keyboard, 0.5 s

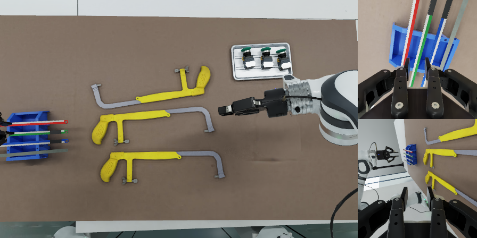R 140 651 81, -92 36 -12, 37 93 -2, 36. L -519 721 34, 0 100 -4, 28 -3 -96, 28. Camera 889, 2 100 9, 100 -2 0

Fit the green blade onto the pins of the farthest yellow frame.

R> a46 f29 s3 i1 j10 x1 L> a8 f27 s5 i1 e8 l1 x1
